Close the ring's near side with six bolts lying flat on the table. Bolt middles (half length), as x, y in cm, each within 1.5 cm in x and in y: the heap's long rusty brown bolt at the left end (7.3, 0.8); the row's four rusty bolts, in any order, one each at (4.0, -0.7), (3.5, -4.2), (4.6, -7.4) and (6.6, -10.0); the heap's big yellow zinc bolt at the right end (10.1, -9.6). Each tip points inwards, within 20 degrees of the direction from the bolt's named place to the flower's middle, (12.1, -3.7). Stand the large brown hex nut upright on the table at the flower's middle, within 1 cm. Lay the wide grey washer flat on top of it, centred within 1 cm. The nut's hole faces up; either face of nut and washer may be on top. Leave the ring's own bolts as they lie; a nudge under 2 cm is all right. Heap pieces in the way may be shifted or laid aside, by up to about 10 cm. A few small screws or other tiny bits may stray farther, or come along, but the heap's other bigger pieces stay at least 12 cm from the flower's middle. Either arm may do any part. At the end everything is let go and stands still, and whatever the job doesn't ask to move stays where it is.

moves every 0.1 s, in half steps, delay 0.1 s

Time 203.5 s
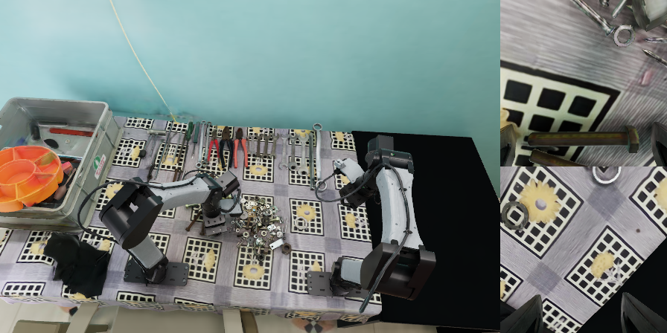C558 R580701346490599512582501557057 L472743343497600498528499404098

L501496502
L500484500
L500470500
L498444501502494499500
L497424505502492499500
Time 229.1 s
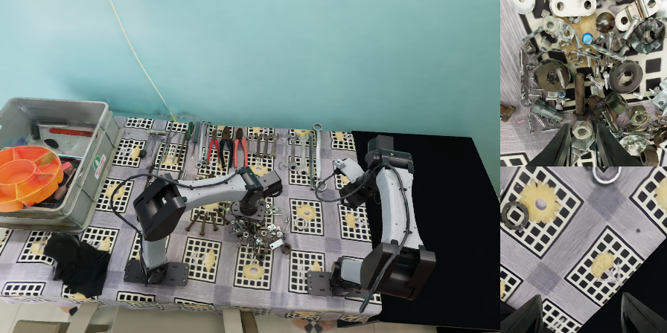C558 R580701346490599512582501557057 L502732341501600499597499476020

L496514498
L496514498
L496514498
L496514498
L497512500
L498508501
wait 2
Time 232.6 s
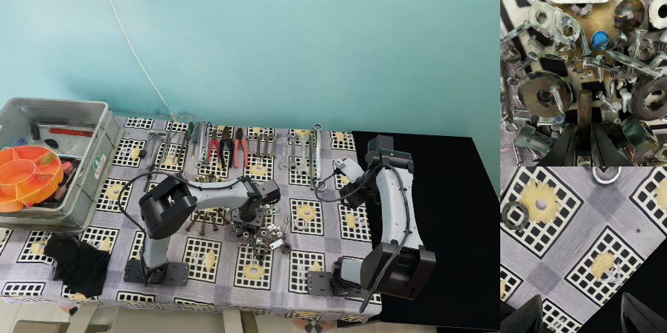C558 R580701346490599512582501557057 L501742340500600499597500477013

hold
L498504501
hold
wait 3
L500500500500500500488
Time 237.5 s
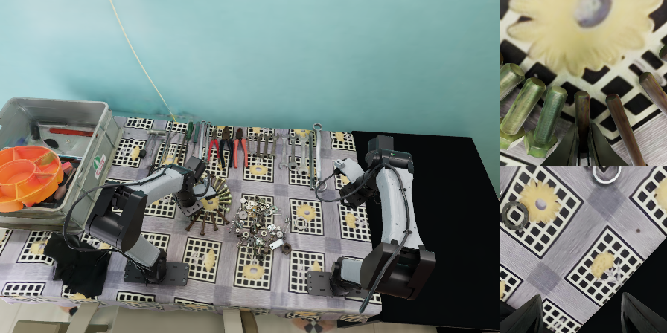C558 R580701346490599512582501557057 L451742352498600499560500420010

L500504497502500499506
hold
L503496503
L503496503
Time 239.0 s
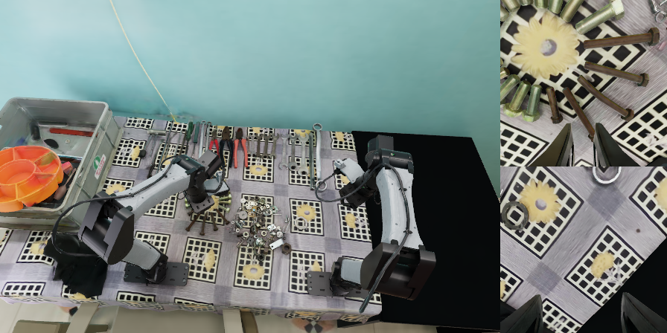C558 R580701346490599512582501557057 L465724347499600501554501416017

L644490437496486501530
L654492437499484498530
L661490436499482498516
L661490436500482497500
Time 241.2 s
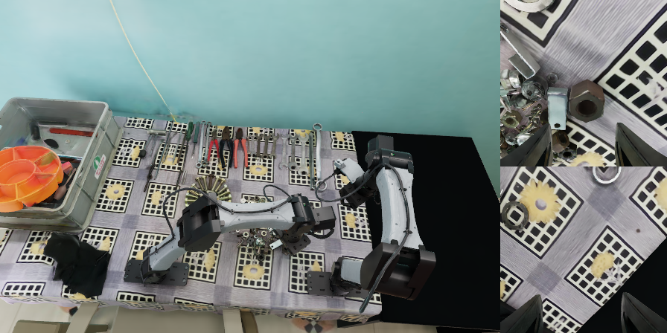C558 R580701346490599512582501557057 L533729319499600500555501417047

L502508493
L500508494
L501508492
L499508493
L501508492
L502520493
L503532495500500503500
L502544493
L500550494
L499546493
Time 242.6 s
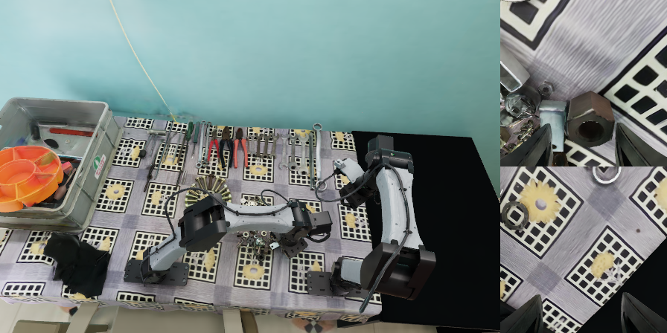C558 R580701346490599512582501557057 L533737319498600500555501417047

L502514493
L502510493
L501510492
L499510493
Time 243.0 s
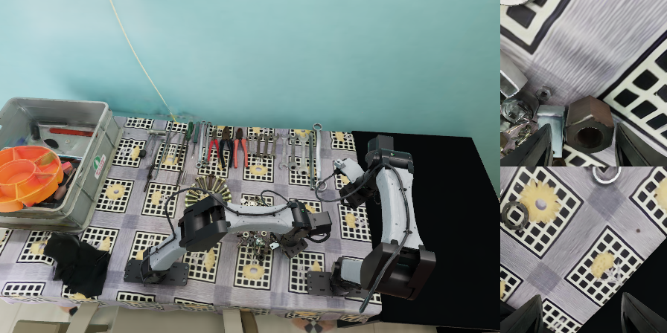C558 R580701346490599512582501557057 L533738319499600500555501417047

L498510491
L498510491
L498510491
L499508493
L499508493
L499508493
L499508493
L499508493
L499506496
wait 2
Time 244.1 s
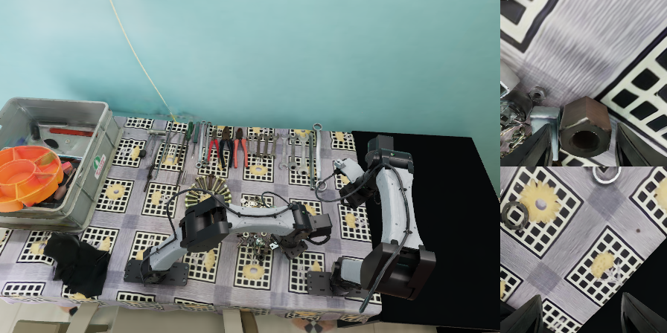C558 R580701346490599512582501557057 L533739318498600500555501416047

hold
hold
L500498500500500500472
L500498500500500500472
L500498500500500500485
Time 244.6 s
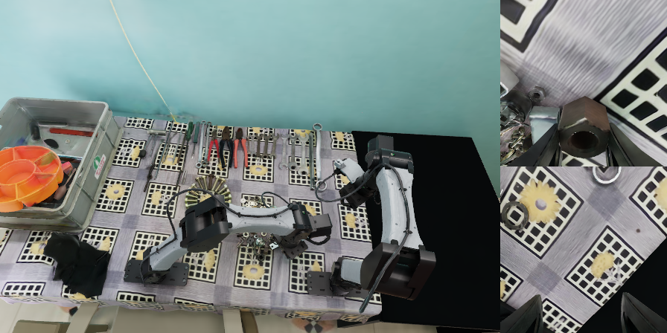C558 R580701346490599512582501557057 L533739318498600500555501416033

L500498500500500500487
L500498500500500500487
L500498500500500500487
L500488500
L500478500
L497458503
L498438504
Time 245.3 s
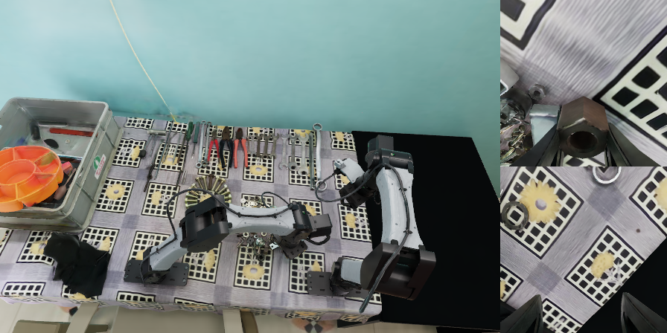C558 R580701346490599512582501557057 L532738318497600500555501416032

L483426517
L464420528
L434430546
L411434563500502494490
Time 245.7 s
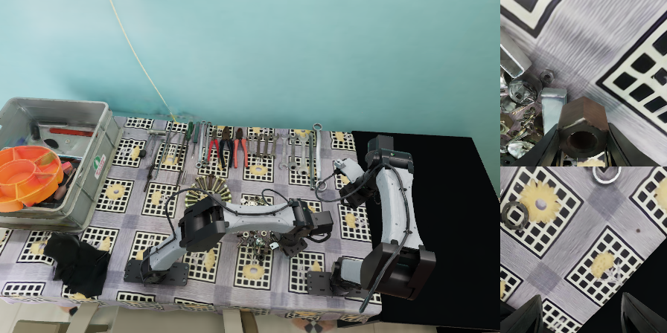C558 R580701346490599512582501557057 L530733319495600499555502417032

L390448578502504493490
L388460585501506492490
L385468590504508489490
L386472595505510488490
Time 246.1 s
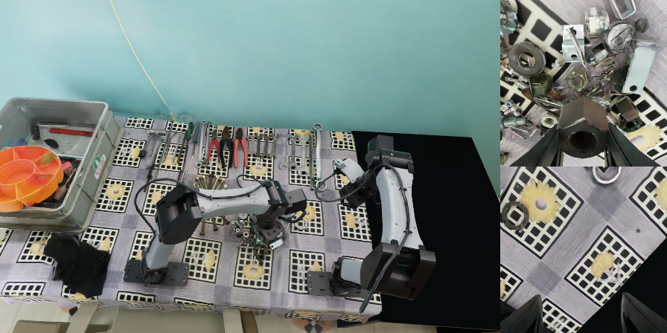C558 R580701346490599512582501557057 L511729330493600497558502418032

L382472596505510488490
L383474597507512486490
L385476593508514488490
L387478589507516489490
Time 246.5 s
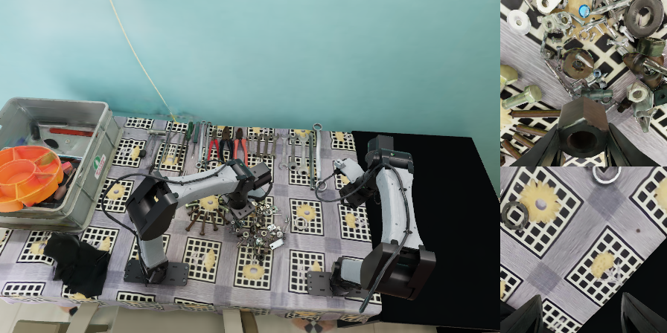C558 R580701346490599512582501557057 L490728345494600496560500420032

L400488580508518491490
L408498574509518492490
L426516558508518493490
L441528551509516492490
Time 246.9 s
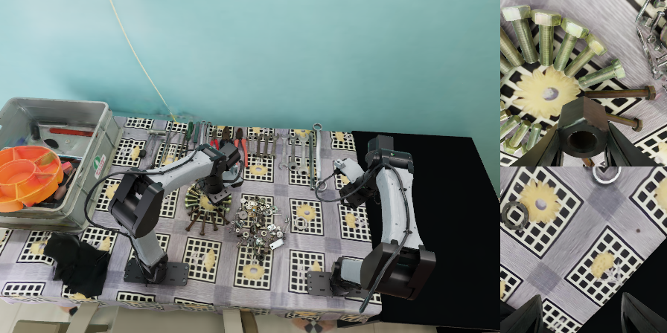C558 R580701346490599512582501557057 L472729358496600495560498420032

L466536537510516494490
L484542527510514494490
L497536521509512495490
L502532517507508496490
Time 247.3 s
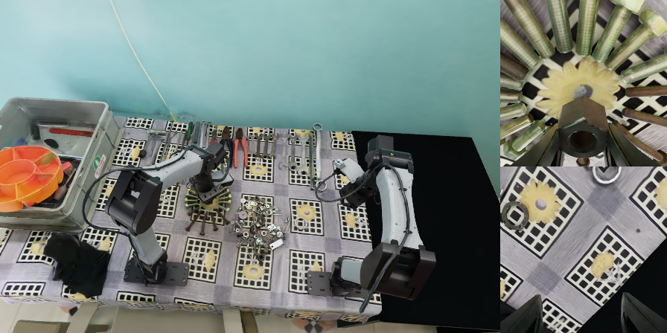C558 R580701346490599512582501557057 L465736361497600496557498418032

L503518516507506496490
L502506514507504496490
L500498513507504496490
L499498508506504498490
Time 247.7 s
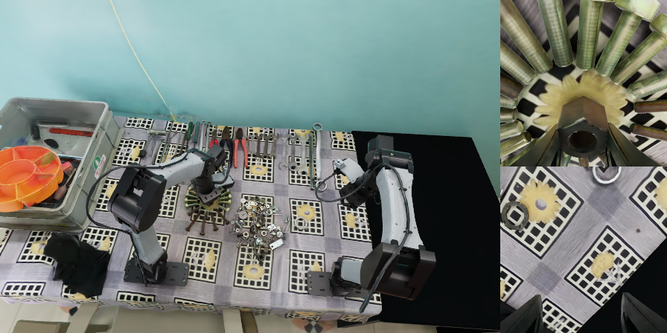C558 R580701346490599512582501557057 L465739362498600497556499417032

L498498507
L497498505
L497496505
L497496505
L497496505
L497496505
L497496505
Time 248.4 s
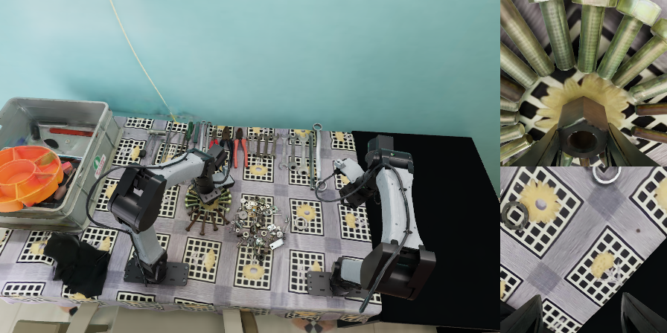C558 R580701346490599512582501557057 L466739363498600498555499417032

L497496505
L497496505
L498494504
L498494504
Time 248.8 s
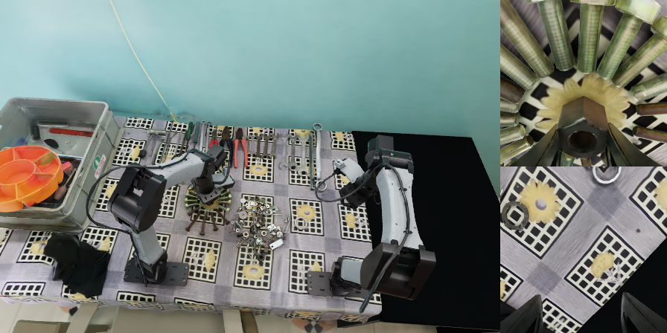C558 R580701346490599512582501557057 L466740363498600498554499416032

L500494503
L500494503502498499520
L500494503502498499520
L500494503502498499515
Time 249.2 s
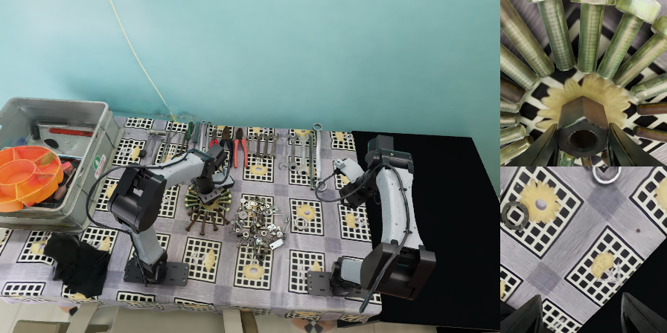C558 R580701346490599512582501557057 L465740363498600498554499416043

L500494503
L500494503
L500494503
L501484502
L501474502
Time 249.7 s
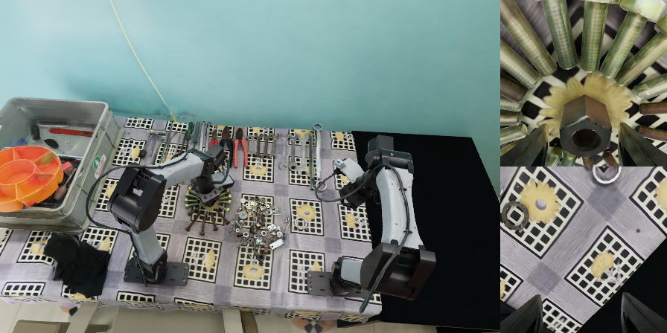C558 R580701346490599512582501557057 L465740363498600498554499416051

L507452499502496499500
L514436498502492499500
L548428480502468499500
L578430459498444501500
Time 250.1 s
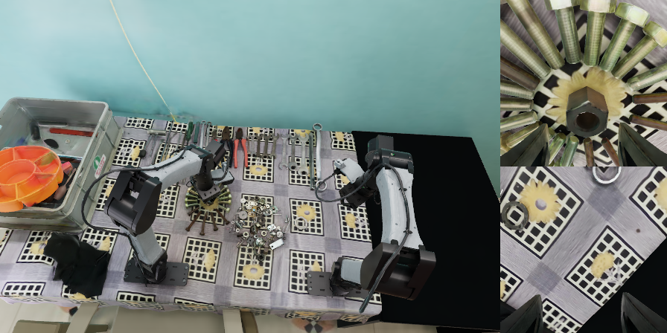C558 R580701346490599512582501557057 L466733364499600500556500417051

L614456434496426501500
L628480425494412502500
L620512428493404504500
L610534438491400505500
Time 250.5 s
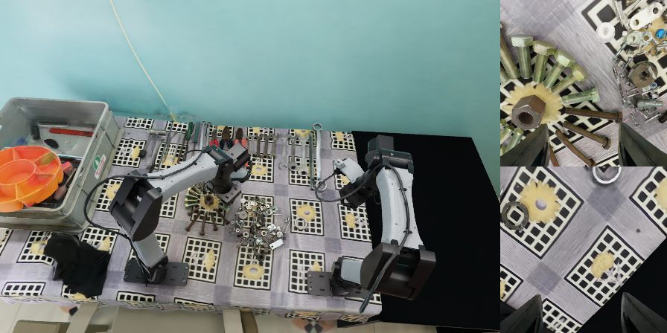C558 R580701346490599512582501557057 L485725355501600502576500435051

L573544459491418505493
L546540477495438504493
L525532492498460501500
L516526500500476500500
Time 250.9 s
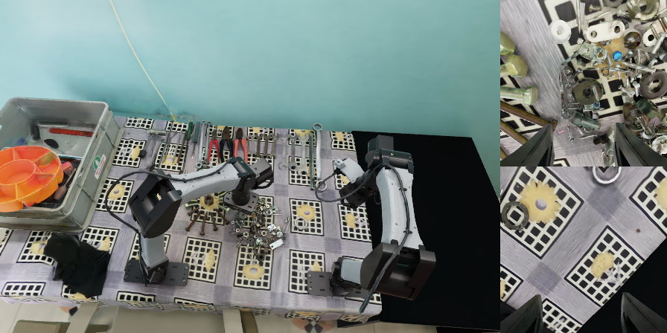C558 R580701346490599512582501557057 L496730348499600499593501464045

L510522499498486501500
L505522496497492503500
L502522493497496505500
L501522492497496505500
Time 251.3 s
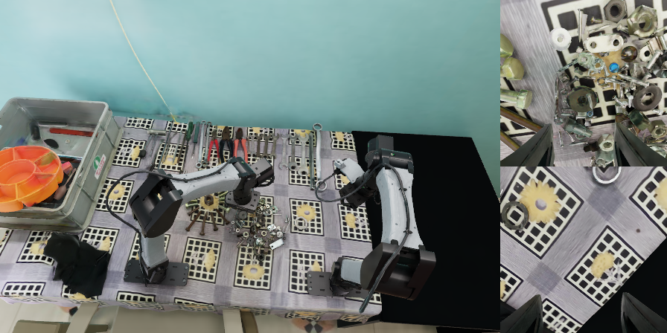C558 R580701346490599512582501557057 L497730349501600501596499471045

L499522493497498505500
L499522493495498507500
L498522491495498507500
L498522491495498507500
L498522491495498507500
L498522491495498507500
L498522491495498507500
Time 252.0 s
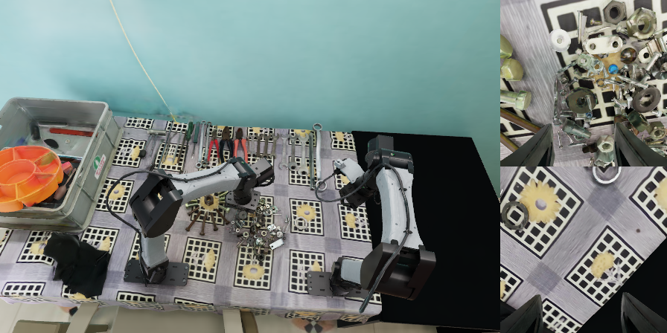C558 R580701346490599512582501557057 L498730349501600501596499472045

L498518491497498505500
L499510493
L500504494
hold
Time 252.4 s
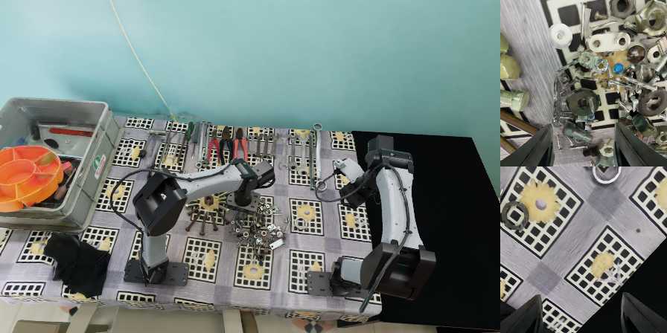C558 R580701346490599512582501557057 L497732349499600499596501473045

hold
hold
hold
hold
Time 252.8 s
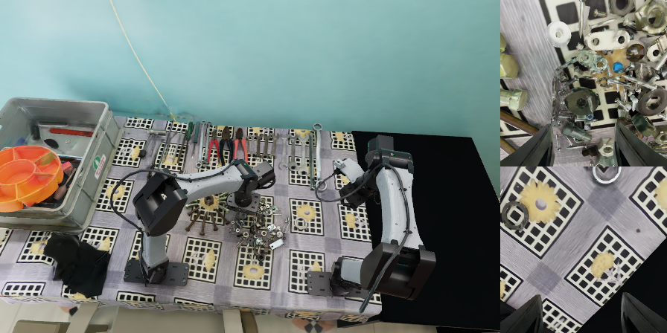C558 R580701346490599512582501557057 L497733348499600499596501473045

hold
L501512504
L502526506
L502536506
L500540506
L500534506
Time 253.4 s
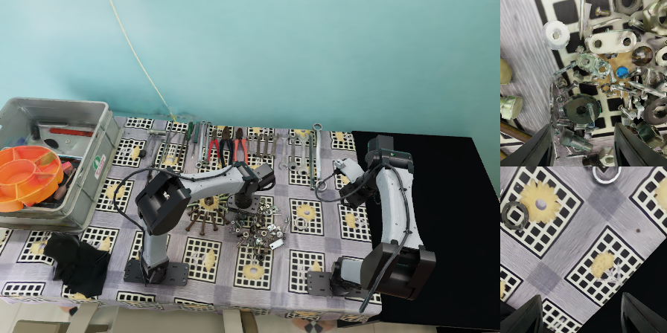C558 R580701346490599512582501557057 L497737348498600498596502473045

L502528506
L502520506
L502516506
L500508506
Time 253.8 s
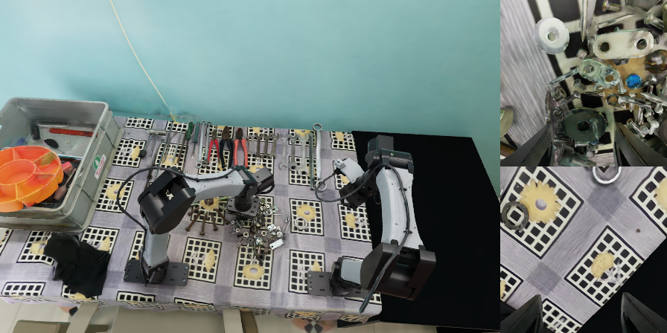C558 R580701346490599512582501557057 L497741348498600499596501473045

L500504506
L500502506
L500500506
L498500504
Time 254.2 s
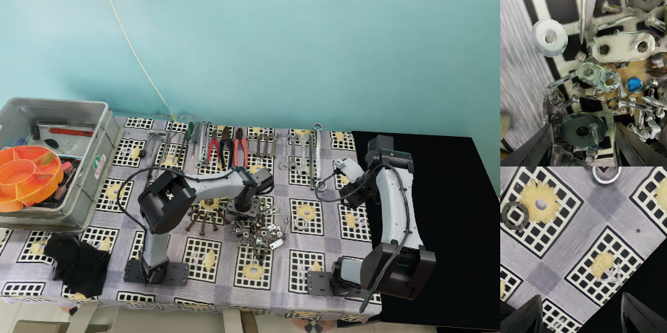C558 R580701346490599512582501557057 L497742348499600499596501473045

L498500504
L498500504
L498500504
L498500504
L498500504
L498500504
hold
L500500503500502500495
L501500502500502500495
L501500502500502500494
L501500502500502500494
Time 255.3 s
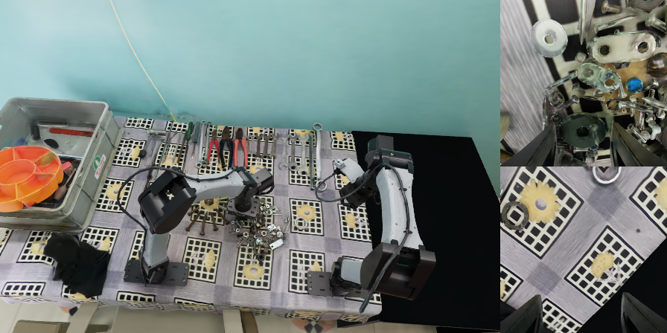C558 R580701346490599512582501557057 L497742348499600499596501473039

L501498502500502500494
L501498502500502500494
L501498502502502499494
L501498502502502499494
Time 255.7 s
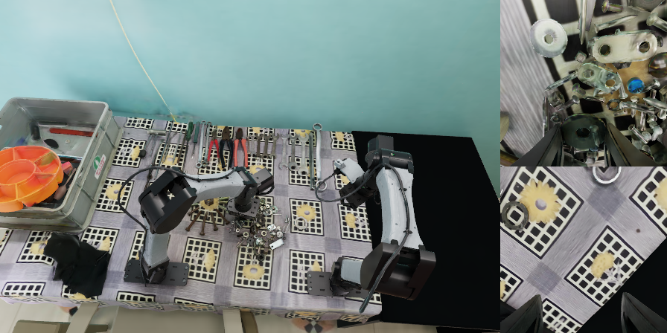C558 R580701346490599512582501557057 L497742348498600499596501473031

L501498502502500499494
L501498502500500500495
L501498502500500500495
L501488502500500500507
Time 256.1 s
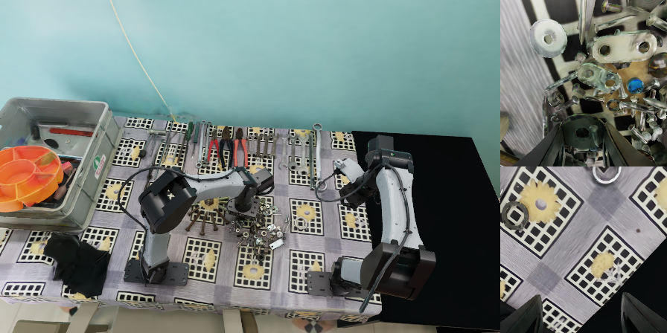C558 R580701346490599512582501557057 L497742348498600499596501473030

L501476502
L495456504
L491436508
L457424524
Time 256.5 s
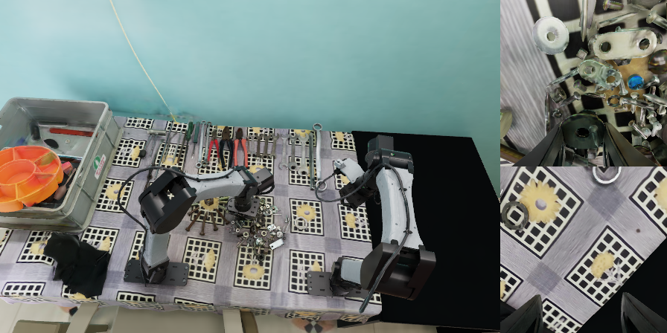C558 R580701346490599512582501557057 L497741348497600498596502473030

L423416539
L387430555
L365454558
L366488546500508500500
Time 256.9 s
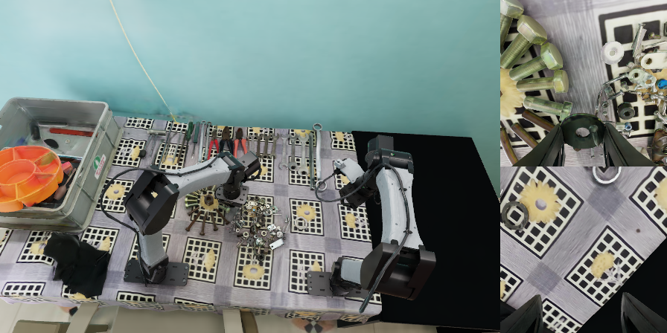C558 R580701346490599512582501557057 L485732356499600499597501477030

L379506540498512501500
L426510527502514499500
L463508521506514495500
L490502513508512493500
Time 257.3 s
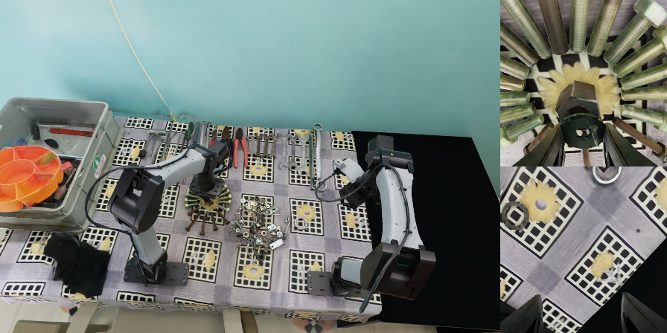C558 R580701346490599512582501557057 L466735362497600495597502478030

L502498509508510493500
L507492508508506493500
L505490506506504495500
L503490503505502496500
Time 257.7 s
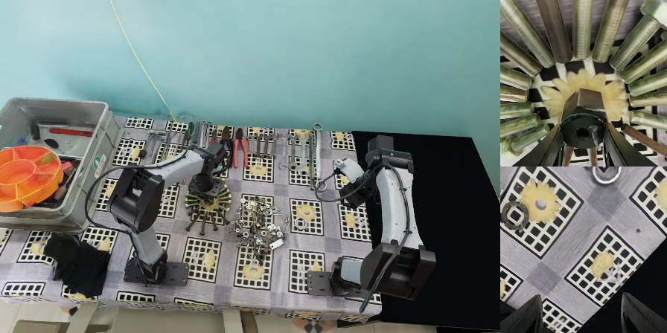C558 R580701346490599512582501557057 L465736363497600496596501473030

L503490503505502496500
L503488503505502496500
L503488503505502496500
L501488502
L501488502
L501488502
L501490502
L501488502
L501488502
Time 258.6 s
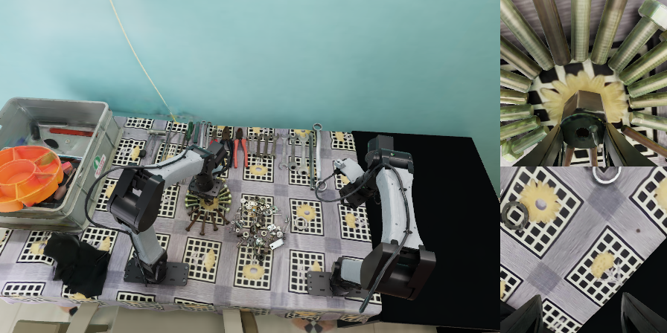C558 R580701346490599512582501557057 L465737363498600497596501472030

L501488502
L503488503
L503492503
L503498503
L501498502505500496514
L501496502503500497511
L501496502503500497505
